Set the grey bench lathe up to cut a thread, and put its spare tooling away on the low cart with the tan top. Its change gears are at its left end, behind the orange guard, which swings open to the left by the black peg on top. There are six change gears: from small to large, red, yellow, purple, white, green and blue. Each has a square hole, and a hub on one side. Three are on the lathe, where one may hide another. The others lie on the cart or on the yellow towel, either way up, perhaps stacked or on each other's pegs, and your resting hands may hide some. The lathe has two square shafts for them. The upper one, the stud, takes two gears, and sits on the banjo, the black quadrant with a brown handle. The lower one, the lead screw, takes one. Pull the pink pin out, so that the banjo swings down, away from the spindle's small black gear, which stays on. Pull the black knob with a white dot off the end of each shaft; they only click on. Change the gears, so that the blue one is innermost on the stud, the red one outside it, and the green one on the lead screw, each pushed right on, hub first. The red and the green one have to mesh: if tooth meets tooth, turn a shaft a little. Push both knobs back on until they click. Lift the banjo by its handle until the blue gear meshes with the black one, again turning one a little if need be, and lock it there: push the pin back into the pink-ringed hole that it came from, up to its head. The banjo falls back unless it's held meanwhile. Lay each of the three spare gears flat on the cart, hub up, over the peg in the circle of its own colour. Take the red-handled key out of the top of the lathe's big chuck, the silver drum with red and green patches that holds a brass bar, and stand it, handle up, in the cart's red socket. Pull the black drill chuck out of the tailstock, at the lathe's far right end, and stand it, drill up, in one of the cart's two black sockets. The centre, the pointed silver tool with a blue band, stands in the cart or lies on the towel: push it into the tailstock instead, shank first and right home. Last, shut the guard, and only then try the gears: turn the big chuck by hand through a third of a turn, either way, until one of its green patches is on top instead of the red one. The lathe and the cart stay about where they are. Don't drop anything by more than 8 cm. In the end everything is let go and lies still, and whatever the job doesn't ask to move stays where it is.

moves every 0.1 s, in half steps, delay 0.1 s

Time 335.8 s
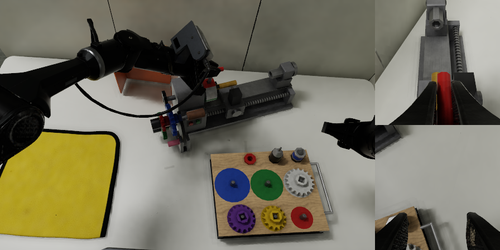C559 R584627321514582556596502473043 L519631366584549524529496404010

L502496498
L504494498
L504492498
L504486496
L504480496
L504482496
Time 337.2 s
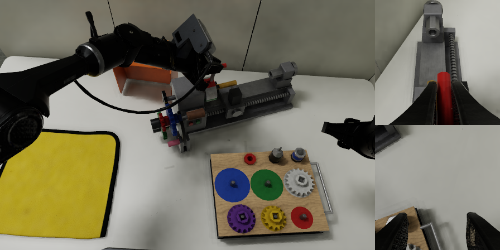C559 R584627321514582556596502473043 L520627366584549522529493405010

L500476498
L500478498
L500480498
L500484498
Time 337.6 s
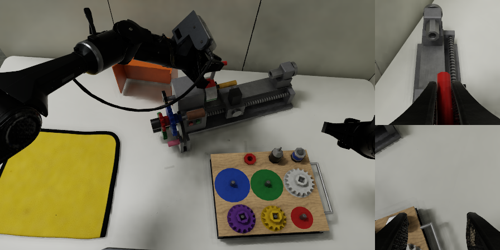C559 R584627321514582556596502473043 L520625365584549522529493405010

L500484500
L500486500
L500486500
L500488500
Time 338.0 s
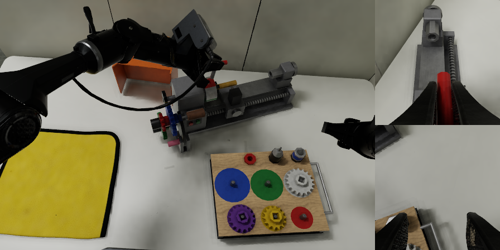C559 R584627321514582556596502473043 L520624365584549522529493405010

L500488500
L500488500
L500490498
L500490498
L498490498
L498490500
L498490500
L498490500
L498490500
L498490500
L498492500
L498494500
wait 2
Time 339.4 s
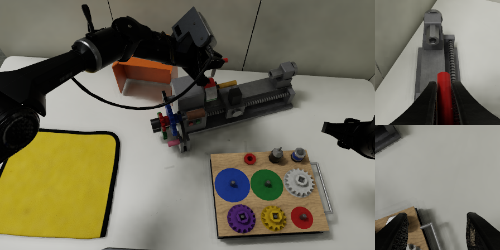C559 R584627321514582556596502473043 L520623365585548523529494405010

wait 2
L506506496498494502491
L514510491498486506491
L531504478500472508491
L545496474506456510491
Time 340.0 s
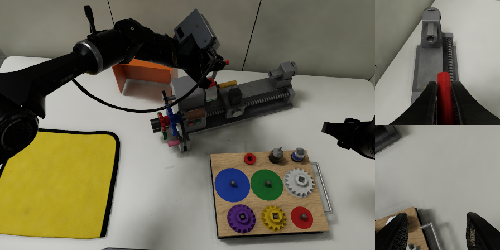C559 R584627321514582556596502473043 L521623364584549523530493405010

L556462461514452497491
L564432453523454483492
L569394431528464463492
L568374421528472451492
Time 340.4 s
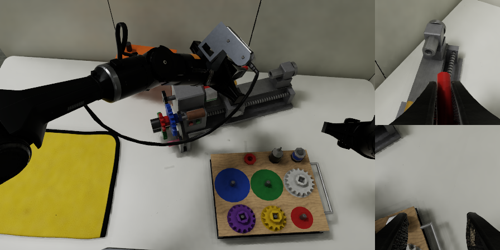C559 R584627321514582556596502473043 L532617355575546547553501415010

L547400440520484459492
L543426434516496459492
L544450422514504461492
L539510428505506474492
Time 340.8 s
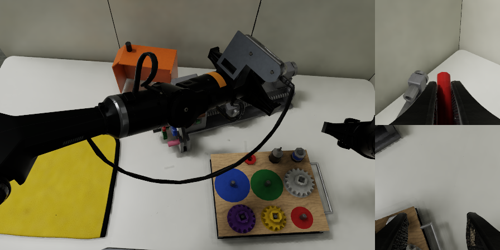C559 R584627321514582556596502473043 L542603343579524557559498419010

L531562438498508490492
L516610455492506504492
L506646464489504515492
L500656462487504519492
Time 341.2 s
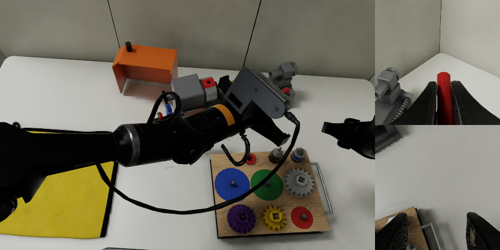C559 R584627321514582556596502473043 L546609333582520554556493417010

L494654460487504519492
L492632464491504514492
L493614470492504510492
L497578484
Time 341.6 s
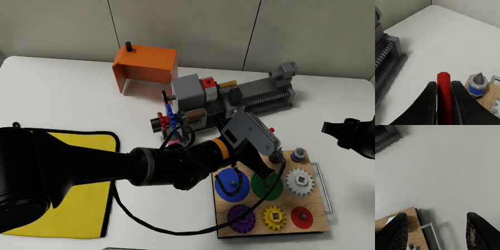C559 R584627321514582556596502473043 L544637325579536549555493416010

L502546492
L504520498
L504506500
L502504500
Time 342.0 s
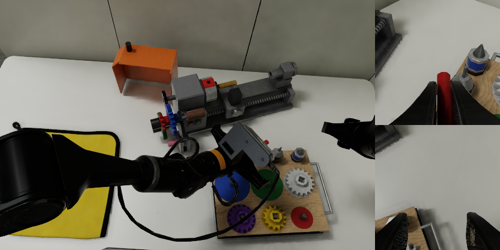C559 R584627321514582556596502473043 L543645324579539548554493416010

L502504500
L502504500
L502506500
L502506500
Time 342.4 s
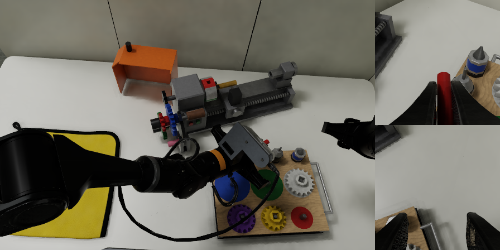C559 R584627321514582556596502473043 L544645324579538548554493416010

L502504500
hold
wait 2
L500504500
L500504500
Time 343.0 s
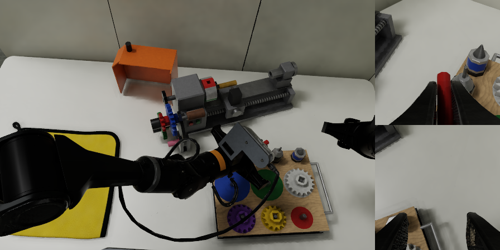C559 R584627321514582556596502473043 L544645324579538548554493416010

L498508504502500500492
L496514506
L494518508504500502492
L492518510
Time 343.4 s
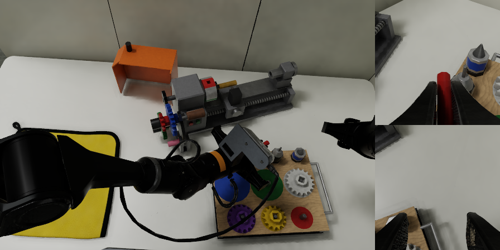C559 R584627321514582556596502473043 L544646324580537548554493416010

L491514512
L492510510502498502492
L492506510
L494504508
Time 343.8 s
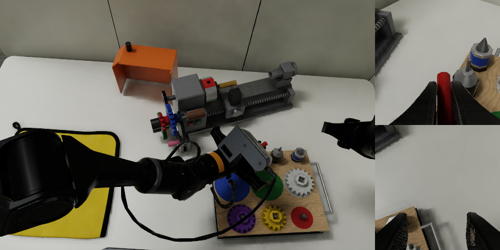C559 R584627321514582556596502473043 L544648324580537548553494416010

L494504508
L494504508
L494504508
L494504508
L494504508
L494502506
L496502504
hold
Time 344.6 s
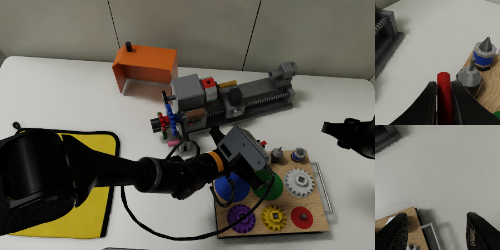C559 R584627321514582556596502473043 L543648325579537548554495416010

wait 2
L500502502
L500504502500500502492
L498506502
L498508502500500504492
L498510502
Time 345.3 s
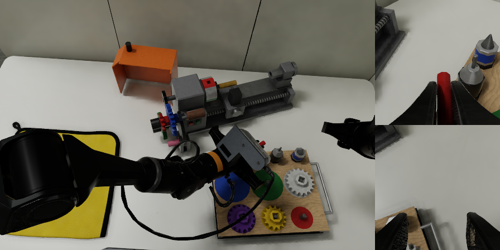C559 R584627321514582556596502473043 L543649325579537549554496416010

L500510502
L500510502
L500510502
L500516502
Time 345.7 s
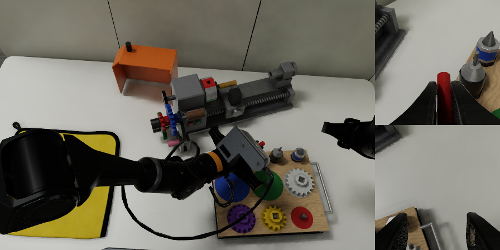C559 R584627321514582556596502473043 L543650326579538549554497416010

L500522502
L500524502
L498530500
L496536500
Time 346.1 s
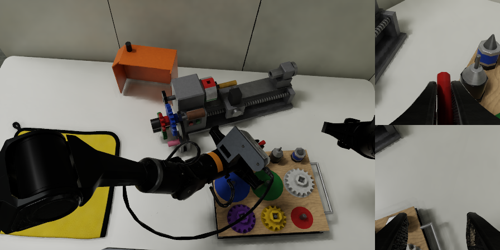C559 R584627321514582556596502473043 L543650326579536549554497416010

L496540498494500504492
L494546498494500506492
L494550496492500508492
L492554494492500508492
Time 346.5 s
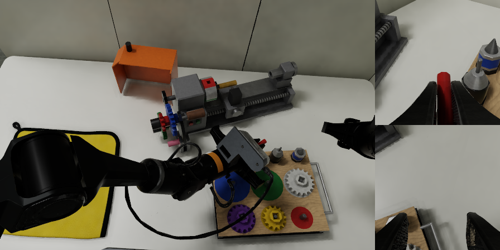C559 R584627321514582556596502473043 L544649327580533550554497416010

L490556494491500510492
L490558494491500510492
L490556491491502512492
L491548486491502512492
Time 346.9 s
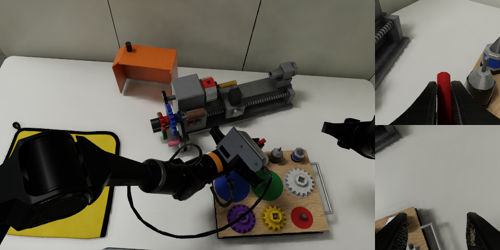C559 R584627321514582556596502473043 L544651328580531551555497416010

L489548487491502512492
L489548487491502512492
L491548486491502512492
L491548488491502512492
L489548487491502512492
L489548487491502512492
L491548486491502512492
L491548486491502512492
L489548487491502512492
L489548487491502512492
L491548486491502512492
L489548487491502512492
L489548487491502512492
L489548487491502512492
L491548486491502512492
L491548486491502512492
L491546488491502512492
R502508496496506506500 L491546488491502512492
R502516494495510512500 L491546488491502512492
R499534484487526531500 L491546488491502510492
R499552474478540545500 L491546488491502510492
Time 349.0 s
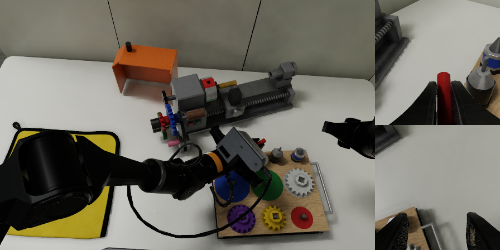C559 R584627321514582556596503473043 L544651328580531551554497416010

R492560466473552557500 L491544488491500512492
R488560465471556561500 L491544488491500512492
R482554469471558563500 L491546486491502512492
R477548473473558563500 L491546486491502512492
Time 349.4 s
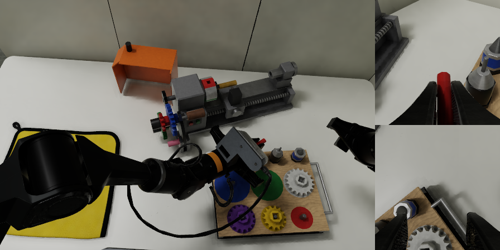C559 R583635317502591542580524445043 L544651328580531551554497416010

R473542477475556563500 L491546486491502512492
R471538481475556565500 L491546488491500512492
R469536487475556565500 L491546488491500512492
R470534491475556567500 L491546486491502512492
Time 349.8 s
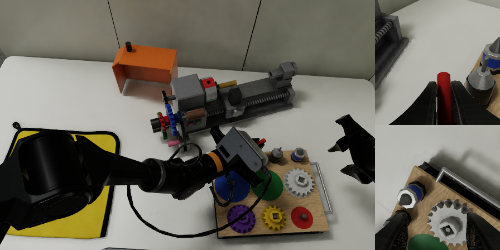C559 R580641313483593533547537420043 L544651328580531551554497416010

R470532495477556567500 L491546486491502512492
R472530497479556567500 L491546486491502512492
R472528503479556567500 L491546486491500512492
R474528505479558567500 L491546488491500512492
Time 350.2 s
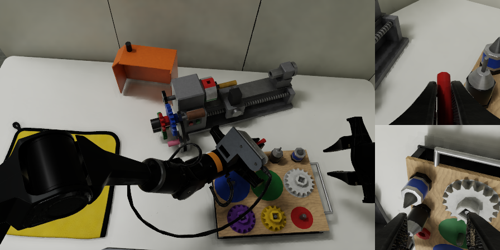C559 R577646314463587532506537407043 L544651328580531551554496416010

R478528509481560569500 L491546486493502512492
R483524511483560569500 L491544486493502512492
R491520516485560567500 L491546486491502512492
R497514518487558565500 L491546486491502512492
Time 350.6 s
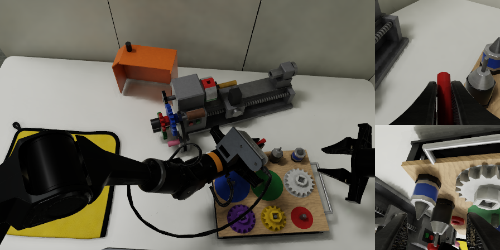C559 R575650316449577539470526408043 L544651328580531551554497416010

R499510514489546553500 L491546486491502512492
R498504510492534540500 L491546486491500512492
R494502502495518526500 L491546488491500512492
R490500498497510518500 L491546486491502512492
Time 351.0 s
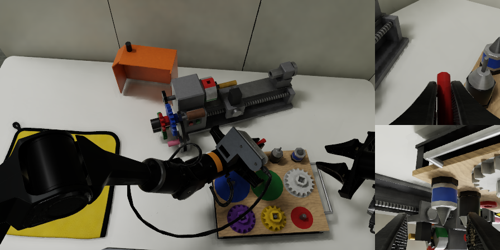C559 R577652319443565550441509420043 L544651328580531551554497416010

R488500495499504514500 L491546486491502512492
R486500495499502514500 L491546486491502512492
R486500493499502512500 L491546486491500512492
R488500495499502512500 L491546486491500512492
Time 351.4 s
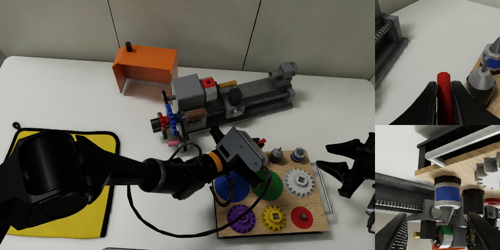C559 R577652320443564551439508421043 L544651328580531551554496416010

R488500495499502512500 L491546486491502512492
R488500495499502512500 L491546486491502512492
R488498495499502512500 L491546486491502512492
R488498495499502512500 L491546486491502512492
R490500494498502508500 L491546486491500512492
R492500494498502508500 L491546486491500512492
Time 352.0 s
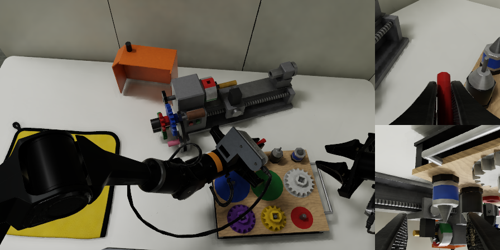C559 R576652319442563551439507421043 L544651328580531551554496416010

R492500496498502508500 L491546486491502512492
R494500496498502506500 L491544486493502512492
R492500496498502506500 L491546486493502512492
R492500496498502506500 L491546486491502512492
R492500496498502506500 L491546486491502512492
R492500496498502506500 L491546486491502512492
R494500496500502506500 L491546486491500512492
R494500498 L491546486491500512492
R496500498 L491546486491502512492
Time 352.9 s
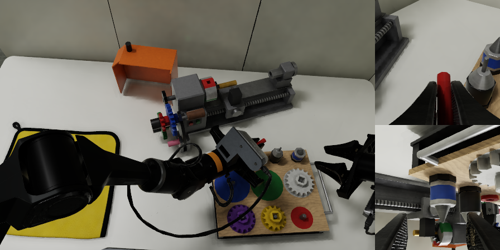C559 R576652319441563551438505422043 L544651328580531551554496416010

L491546486493502512492
L491546486491502512492
L491546486491502512492
L491546486491502512492
L491546486491500512492
